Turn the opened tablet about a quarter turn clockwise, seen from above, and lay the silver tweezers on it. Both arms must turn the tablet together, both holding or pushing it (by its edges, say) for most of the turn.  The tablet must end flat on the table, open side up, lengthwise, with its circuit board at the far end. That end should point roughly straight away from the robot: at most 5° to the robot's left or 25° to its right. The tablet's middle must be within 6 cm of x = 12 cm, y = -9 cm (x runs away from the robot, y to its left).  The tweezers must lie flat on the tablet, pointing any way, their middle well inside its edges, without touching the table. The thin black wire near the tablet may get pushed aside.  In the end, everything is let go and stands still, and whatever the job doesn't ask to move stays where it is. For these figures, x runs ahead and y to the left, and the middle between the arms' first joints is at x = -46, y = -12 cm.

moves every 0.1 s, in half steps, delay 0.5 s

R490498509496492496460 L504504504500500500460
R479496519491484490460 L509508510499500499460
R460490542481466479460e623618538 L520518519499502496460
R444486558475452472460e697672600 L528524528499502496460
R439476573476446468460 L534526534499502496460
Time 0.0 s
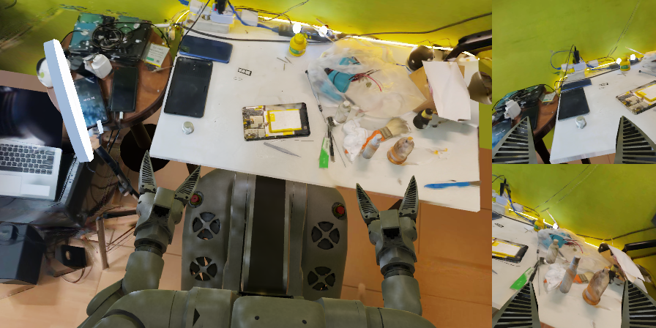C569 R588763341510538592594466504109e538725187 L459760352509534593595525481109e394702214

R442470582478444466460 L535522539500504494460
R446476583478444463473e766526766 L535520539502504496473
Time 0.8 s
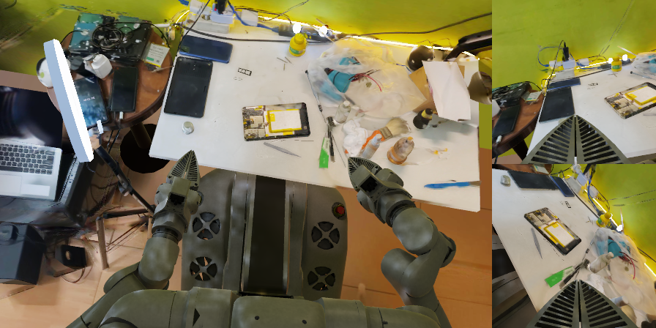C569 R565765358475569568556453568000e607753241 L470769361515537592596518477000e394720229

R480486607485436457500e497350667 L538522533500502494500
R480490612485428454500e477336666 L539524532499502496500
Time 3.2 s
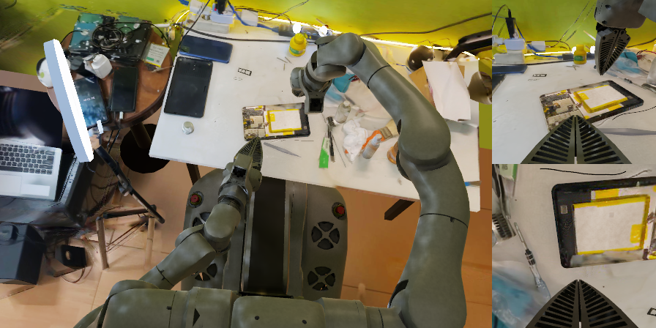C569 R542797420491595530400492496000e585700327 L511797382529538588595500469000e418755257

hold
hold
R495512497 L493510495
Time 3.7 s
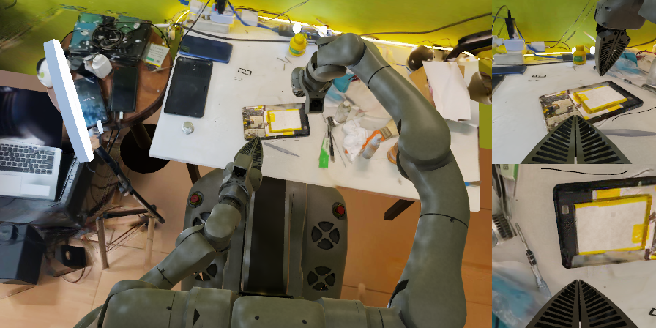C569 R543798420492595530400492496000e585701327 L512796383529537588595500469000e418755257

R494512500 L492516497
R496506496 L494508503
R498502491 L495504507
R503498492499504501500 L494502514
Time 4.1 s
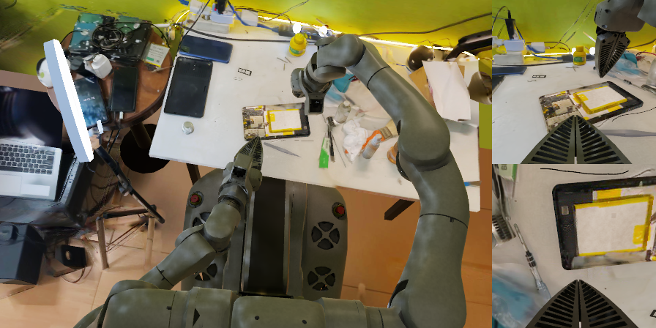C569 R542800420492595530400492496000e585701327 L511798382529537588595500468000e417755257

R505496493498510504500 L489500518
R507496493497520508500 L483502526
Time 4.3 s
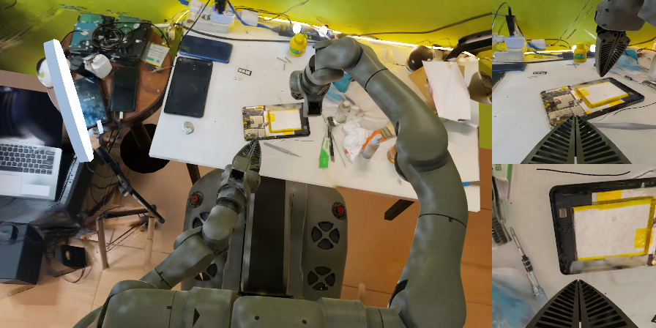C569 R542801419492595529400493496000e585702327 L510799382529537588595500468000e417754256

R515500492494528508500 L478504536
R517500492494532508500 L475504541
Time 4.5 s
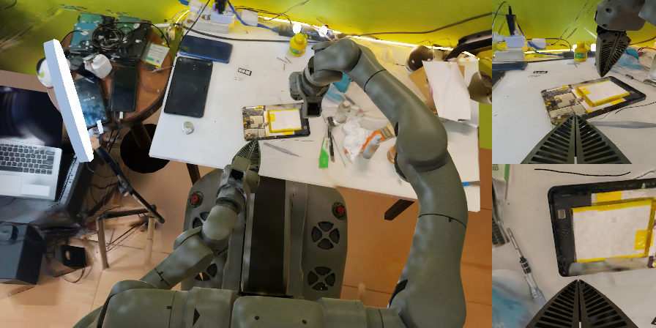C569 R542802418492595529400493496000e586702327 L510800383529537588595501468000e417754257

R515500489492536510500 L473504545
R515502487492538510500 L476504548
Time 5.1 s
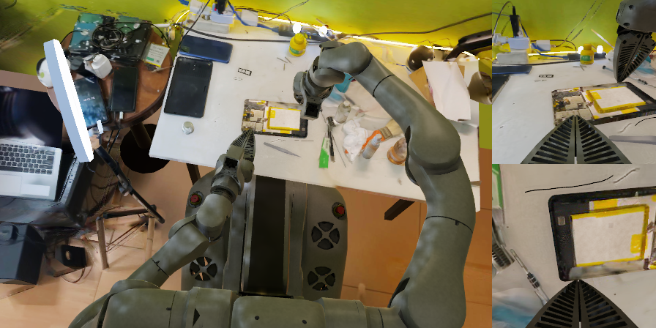C569 R545801416493596526403487522000e591704325 L505799392529537588595500468000e416754261

R502500482494538508500 L487502549
R500500479493538507500 L492502548
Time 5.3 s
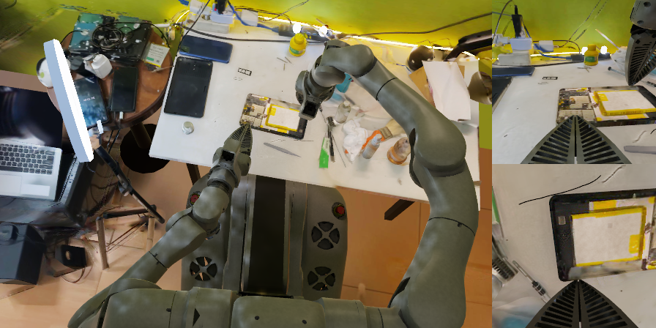C569 R546801414494597524408485536000e593705324 L503799397529537588595500468000e417754264

R498500477493538507500 L493500546
R493500477494538505500 L495500545
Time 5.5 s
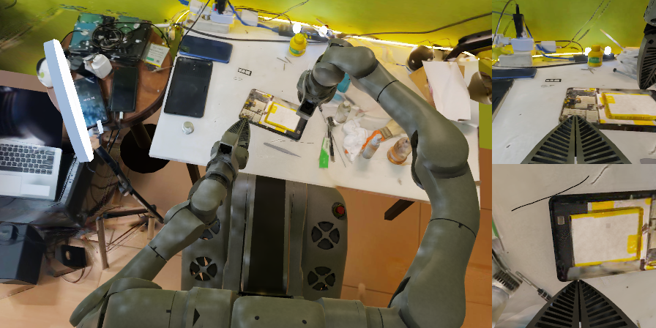C569 R547801412495598521416484551000e594706323 L502799403529537588595501468000e417754267

R493500474493538504500 L499500544
R489500475494532503500e500482506 L503500543499502499500
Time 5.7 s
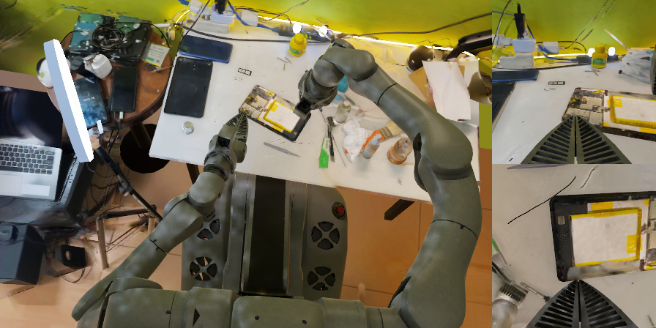C569 R548802410495598520424484563000e596707322 L501800408529537588595501468000e418754271

R486498475494528503500e497474508 L508502539
R481490479497524500500 L509502537500506500500
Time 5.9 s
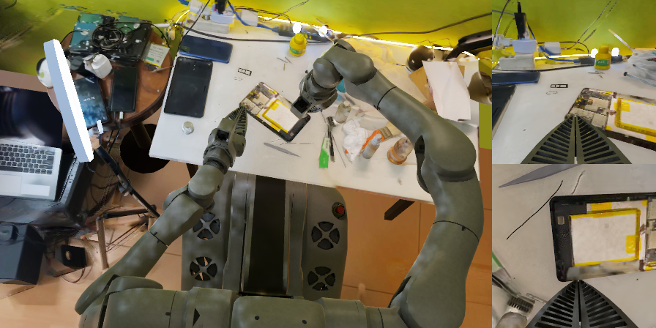C569 R547802408496598518434484573000e597708322 L500799412529537588595501468000e419754274

R479492476499522499500 L512502535500510500500
R476494473499522499500 L511498533500510500500
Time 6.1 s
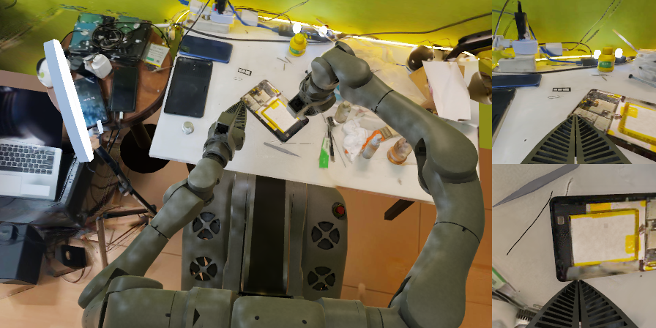C569 R547802406497599516442485580000e597708322 L500799416529537588595501469000e420754276

R473496470500522500500e490478509 L511496530500510500500
R469496471500522500500e488474511 L516496526500516500500
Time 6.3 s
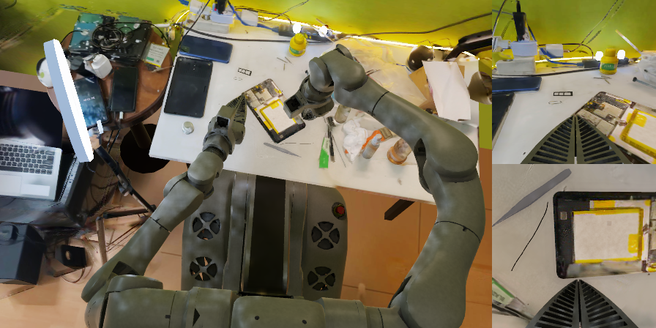C569 R546803403498599514451487586000e597707322 L501799420530537588595500468000e421753279

R469490474501522499500 L519498524500520500500
R465492473501522499500 L516498521500524500500
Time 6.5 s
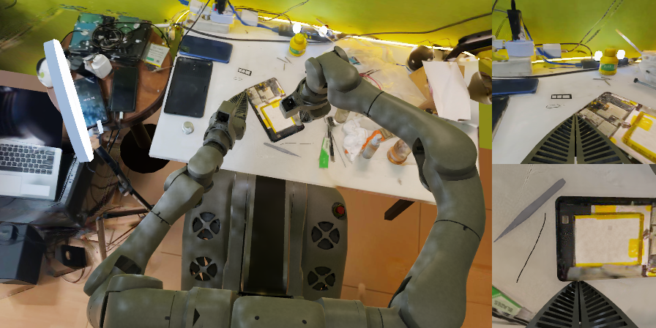C569 R544802400500599513460488591000e596706323 L503800424534537586593500463000e422752284

R465494473501522499500 L518496517500528500500
R466498474500518500500 L512496513500526500500
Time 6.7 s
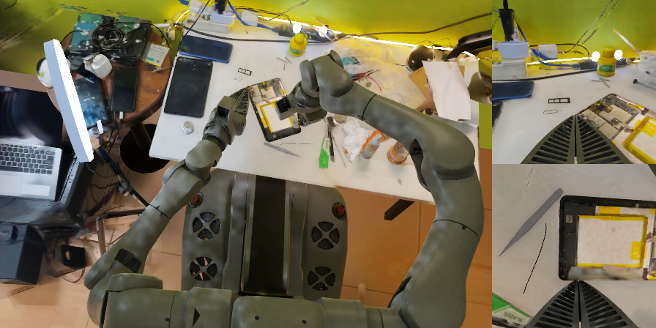C569 R543803397501599513466489593000e596705323 L504800426536537585592500461000e421751286

R469498474500516500500e477490510 L508494512501522499500
R480498486501508501500e485482508 L501496507501510499500
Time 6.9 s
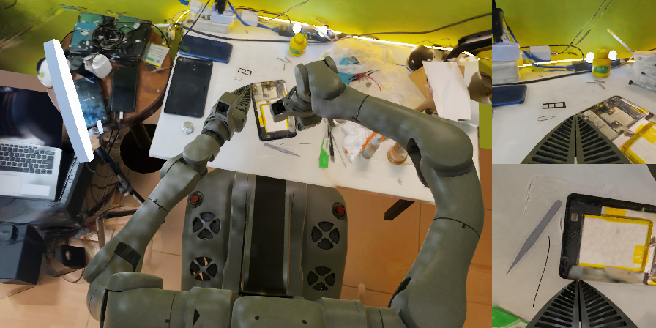C569 R540803394503599512474489596000e594703324 L506800428543537582589501454000e421749289

R489492499503502500500 L497496505501504501500
R492492500501504499500 L501500501500506500500
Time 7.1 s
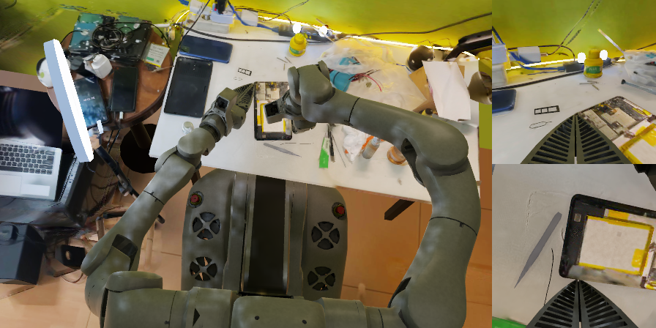C569 R537802391505599512484489598000e591704325 L509800429553538576582500442000e420746294

R496490498 L497494503
R499486501 L493490504
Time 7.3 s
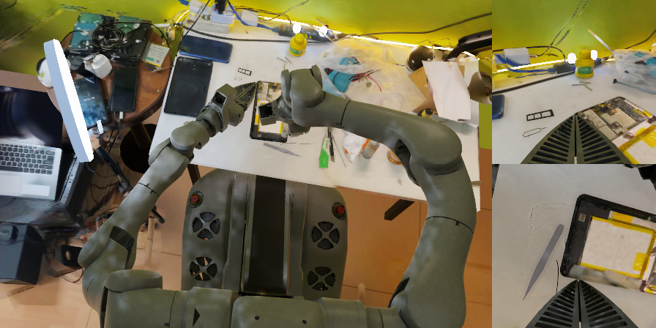C569 R534803388505599511489490599000e589703326 L510800430559537572578500437000e419744296

R501474501 L491478502
R504464502 L491466502
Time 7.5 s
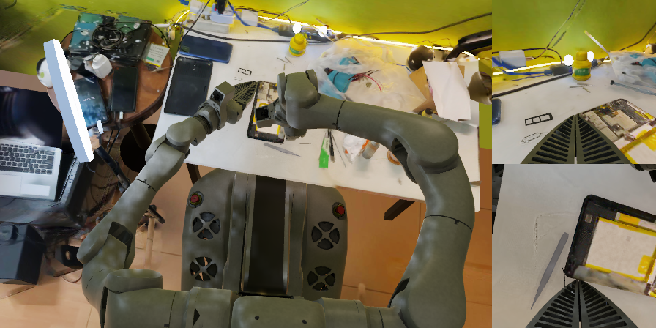C569 R534802387506599512489489599000e589702326 L511800430559537571577500436000e419743297

R503472503e508470503 L494478503
R500484506e504478502 L496494501
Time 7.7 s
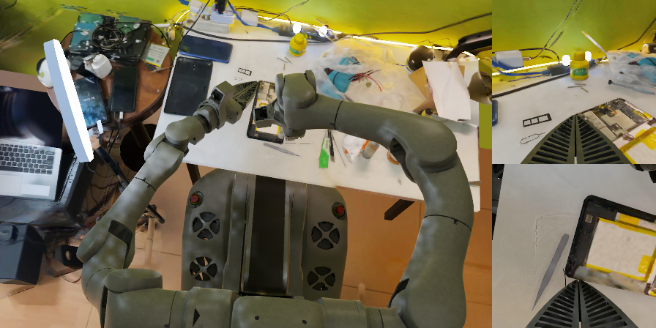C569 R534802387507599511491489599000e588702326 L511800430561537570576500435000e419743298

R498490510 L496500501
R497494505 L496498501
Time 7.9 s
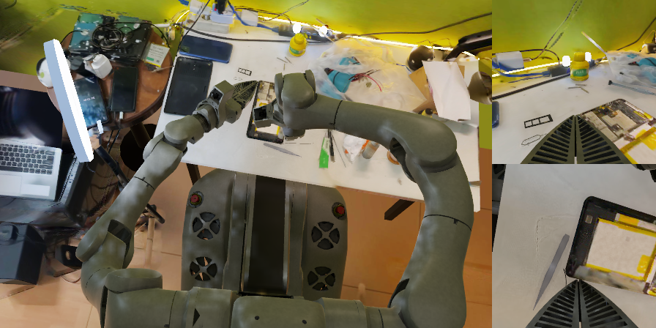C569 R534800386507599511490489599000e589700326 L510797430561537570575500434000e418742298

R497496505 L496498501
R497496505 L496500501
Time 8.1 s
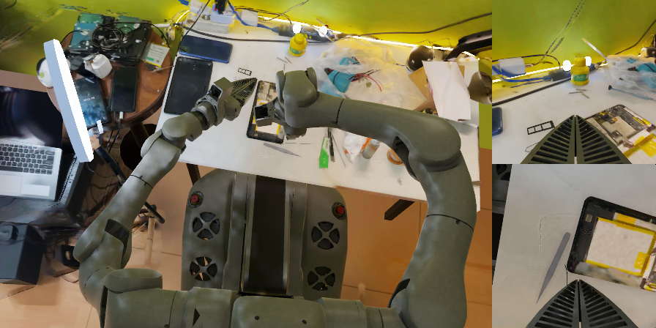C569 R534798386506599511491490599000e589698327 L510795430561537570575500434000e417741298

R499498501
hold
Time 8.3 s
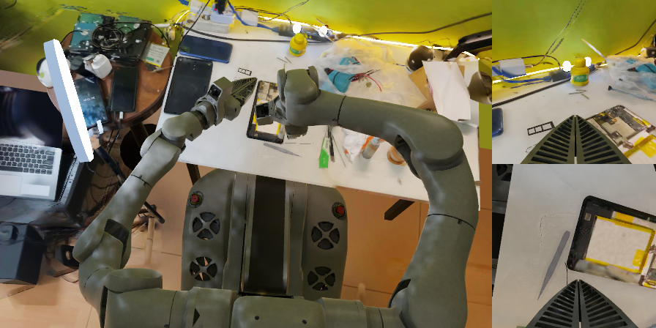C569 R534797387507599511491489599000e589697327 L510795430561537570575500434000e417741298

hold
hold
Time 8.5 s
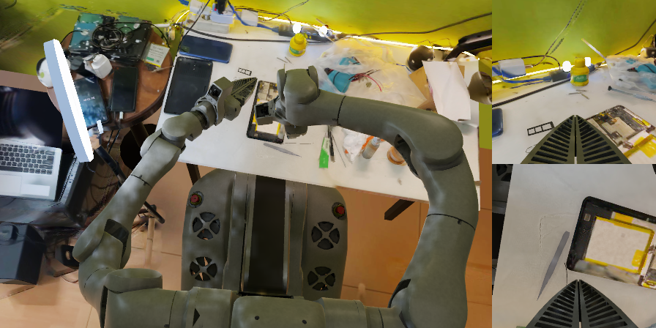C569 R534797387506599512491489599000e589697327 L510795430561537570575500434000e417741298

hold
R500496500501504507526 L497498494499494501500
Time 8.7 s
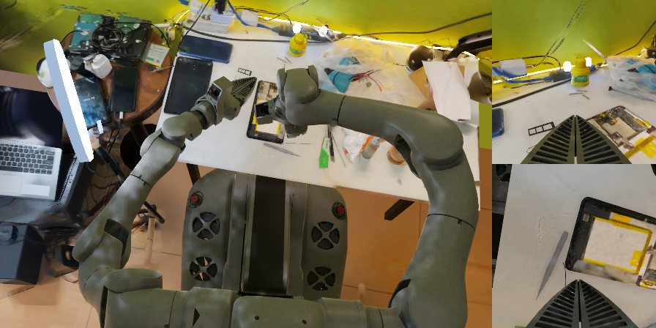C569 R534797387506599512491489599000e589697327 L510795430561537570576500434000e417741298

R499494499499508514526 L492494488499490501500
R499496487499518525517 L485490468500484500500
R498498477497522535500 L476488455500476500500
R506506465495526537500 L471494435497474500500
R505510461497526538500 L463496426497474500500
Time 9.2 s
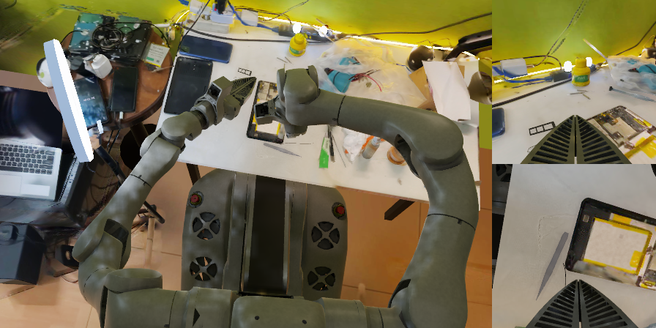C569 R533796387504599512491488599009e591697326 L509794431559537572577500436000e417742297

R507516456495526537500 L454496415497474500500
R508522455495526537500 L447496405497474500500
